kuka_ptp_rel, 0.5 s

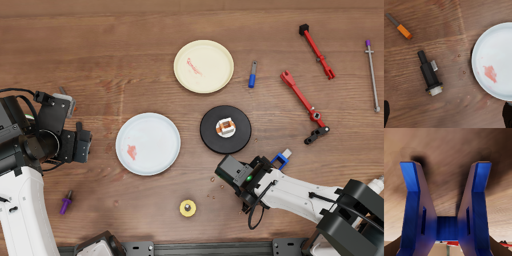R joints 48 92 35 -36 39 -85, 214 -171 27, 44 -45 -78, 72 70 0, 35. L joints 24 69 63 -59 16 35, 268 324 214, 48 -8 -87, -23 -97 -4, 94. Camera 36 40 917, 32 1 -95, -2 -100 -1

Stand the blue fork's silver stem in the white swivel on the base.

R: PTP_REL {A1 0.90, A2 -4.38, A3 3.67, A4 -9.35, A5 -0.62, A6 2.36}
R: GRIP(0.0)
L: PTP_REL {A1 -4.74, A2 2.58, A3 1.30, A4 -1.56, A5 1.20, A6 -4.35}
